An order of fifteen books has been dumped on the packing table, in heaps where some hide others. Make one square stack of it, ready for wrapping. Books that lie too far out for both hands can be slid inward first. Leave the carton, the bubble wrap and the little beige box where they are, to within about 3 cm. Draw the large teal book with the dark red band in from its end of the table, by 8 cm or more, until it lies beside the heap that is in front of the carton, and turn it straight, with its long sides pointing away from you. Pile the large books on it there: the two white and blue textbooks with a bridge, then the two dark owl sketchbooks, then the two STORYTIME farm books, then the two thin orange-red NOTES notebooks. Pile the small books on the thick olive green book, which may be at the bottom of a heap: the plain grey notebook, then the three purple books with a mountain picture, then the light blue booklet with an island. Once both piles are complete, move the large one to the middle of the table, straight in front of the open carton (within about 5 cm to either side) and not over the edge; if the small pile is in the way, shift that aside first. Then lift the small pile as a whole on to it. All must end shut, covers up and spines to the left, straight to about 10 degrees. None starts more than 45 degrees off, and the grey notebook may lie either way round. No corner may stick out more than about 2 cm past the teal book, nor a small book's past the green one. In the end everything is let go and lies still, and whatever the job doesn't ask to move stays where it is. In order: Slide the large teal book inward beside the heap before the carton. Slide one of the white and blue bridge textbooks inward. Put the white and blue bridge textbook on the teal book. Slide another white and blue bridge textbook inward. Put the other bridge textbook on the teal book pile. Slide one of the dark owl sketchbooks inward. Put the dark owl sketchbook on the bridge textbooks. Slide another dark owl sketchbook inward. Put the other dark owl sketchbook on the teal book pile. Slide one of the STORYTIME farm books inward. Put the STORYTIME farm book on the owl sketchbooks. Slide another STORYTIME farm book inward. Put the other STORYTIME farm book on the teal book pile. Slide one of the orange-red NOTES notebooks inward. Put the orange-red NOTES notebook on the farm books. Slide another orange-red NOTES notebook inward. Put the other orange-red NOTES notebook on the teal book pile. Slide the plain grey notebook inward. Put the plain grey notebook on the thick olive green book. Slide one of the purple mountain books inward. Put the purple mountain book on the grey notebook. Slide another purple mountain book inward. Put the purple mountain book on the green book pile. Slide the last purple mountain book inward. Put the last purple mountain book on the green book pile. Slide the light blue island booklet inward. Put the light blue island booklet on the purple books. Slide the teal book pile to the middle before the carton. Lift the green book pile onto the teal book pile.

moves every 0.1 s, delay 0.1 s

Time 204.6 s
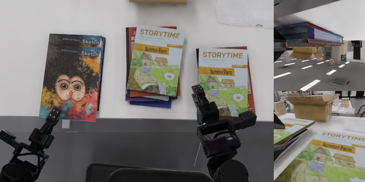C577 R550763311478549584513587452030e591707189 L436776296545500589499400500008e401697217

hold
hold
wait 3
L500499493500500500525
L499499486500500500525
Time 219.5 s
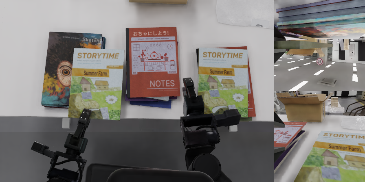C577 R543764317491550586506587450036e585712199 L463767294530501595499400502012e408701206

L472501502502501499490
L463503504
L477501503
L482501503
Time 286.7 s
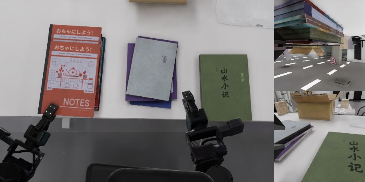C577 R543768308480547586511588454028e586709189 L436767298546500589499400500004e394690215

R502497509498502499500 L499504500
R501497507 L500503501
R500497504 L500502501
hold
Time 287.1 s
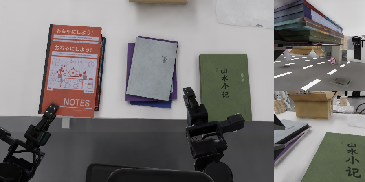C577 R544767310482550585511587452028e586710191 L436768298546500589499400500004e395691215

hold
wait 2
L500500493500500500525
L500500486500500500525
L503500476498495501518
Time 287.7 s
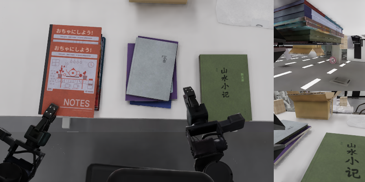C577 R544767310482549585511587452028e586710191 L436767297546499589499400499016e395691214

L505499471495491501500
L509499467494489500500
L508498468494489501500
L511498481493486500500
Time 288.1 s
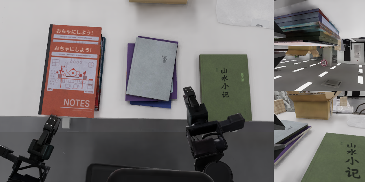C577 R544767310482549585511587452028e586710191 L437766287534504594501400504027e394689207

L512497494492484501500
L514494501493483500500
L513494501493482500500e523514477
L509496509496490500500e517512488
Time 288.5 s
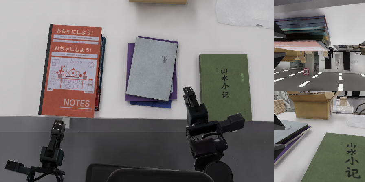C577 R544767310482549585511587452028e586710191 L442765284511515598502401515027e398690200

L503499516499497499500
L497499528
L499499531
L499499528
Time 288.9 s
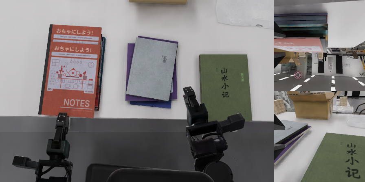C577 R544767310482549585511587452028e586710191 L444764291506517598500401517027e402694199

L499500516
L499500513
L499501513
L499500514
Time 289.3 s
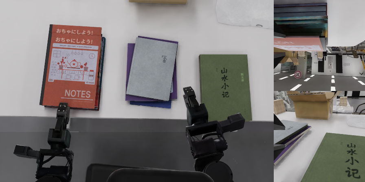C577 R544767310482549585511587452028e586710191 L444764298506517598500401517027e403696203

L499501511
L499501509
L499501508
L500501507
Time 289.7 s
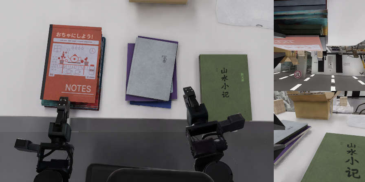C577 R544767310482549585511587452028e586710191 L444764303506516598500401516027e403697205

L500501507e504503500
L500502507
L498502504
L498501501
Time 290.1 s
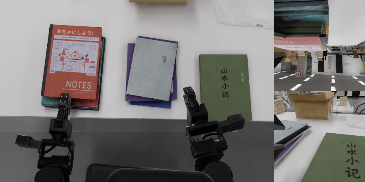C577 R544767310482549585511587452028e586710191 L445764306506516598500401516027e404698205

L498501500
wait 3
R497501501499501500506 L499499488499500500506
R495502503499502500506 L499498476499500500506
R493502503 L512492486497503501500
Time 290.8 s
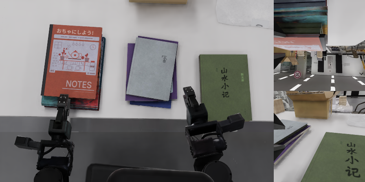C577 R544767311483550585510587451031e585710191 L444764303506517598500401517031e404698205

R494502502500502500500 L524486503494506501500
R495502502 L527482512495506500500
R494502502500501500500 L529488514495506501500
R496502502500502500500 L533494515495507501500
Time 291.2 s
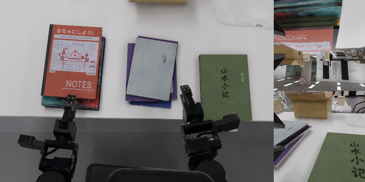C577 R541767312485550585509587451033e582711192 L453759303512525596504403525033e401696206

R494502502e500502507 L534495517495507501500
R494503502500501500500e501502509 L533498518495507501500e510511512
R495502502 L534500518495507500500e512512512
R495502502500501499500 L531503518495506500500
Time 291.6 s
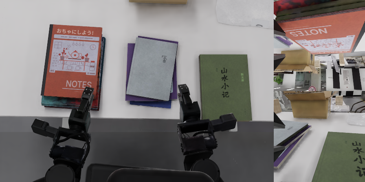C577 R540768313487550586507587451033e580712194 L466759309521534592509406533033e404699212

R495501502500502500500 L531504519495506501500
R494502502 L531507519495506501500
R495502502500501500500e500502508 L529507517495506501500
R497501502e503501509 L518504511497504500500
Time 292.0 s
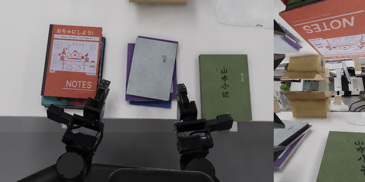C577 R538769313489550586506586450033e578713195 L479762315528542586514409540033e409704219

R496500501501500499500 L514505510498503500500
R498501501 L513510509497503501500
R497502501 L513509508498503500500
R498501502500501500500 L510507507498503500500
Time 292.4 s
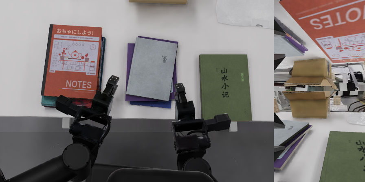C577 R537769314490550586506587450033e579713197 L485765319532546583517411543033e412706223

R498500501e504500508 L508506505498503501500
R498500500e507500509 L506504505
R498500501 L506504503499501500500
R498500502 L507504503499502500500
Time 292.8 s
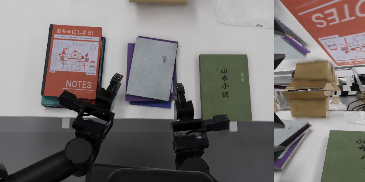C577 R536769314491550586505586450033e579713199 L487768321534548581519412544033e414707226

L506504503
L505504503499501500500
L504503501
L502501500
